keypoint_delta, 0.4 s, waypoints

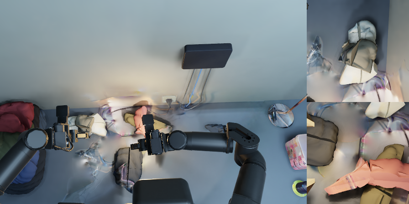R -57 1200 304, -35 93 16, 93 31 22, 78. L -363 1128 327, -2 97 26, 100 0 9, 107. Camera 1328, 0 91 41, 100 0 0

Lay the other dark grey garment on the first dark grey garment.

R456523403525520523544501480 L500500500500500500500500500
